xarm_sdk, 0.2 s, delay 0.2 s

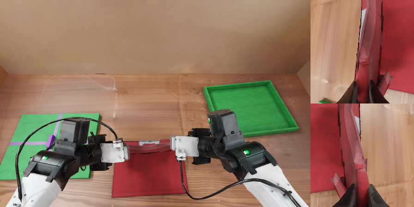R 291 -87 197, 39 54 -74, 89 -2 45, 11. L 279 134 181, 41 -48 -78, -91 -12 -40, 11. Camera 62 5 783, 55 0 -83, -1 -100 0
right.set_servo_cartesian([291.1, -86.8, 197.4, 148.7, -29.3, 105.2])
right.set_gripper_position(100)
left.set_servo_cartesian([278.6, 133.6, 181.3, -152.7, -28.9, -96.6])
left.set_gripper_position(101)

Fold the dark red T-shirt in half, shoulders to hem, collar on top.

right.set_servo_cartesian([213.4, -85.0, 104.6, 153.0, -28.8, 108.9])
right.set_gripper_position(0)
left.set_servo_cartesian([203.3, 125.8, 105.7, -152.4, -27.7, -102.1])
left.set_gripper_position(0)
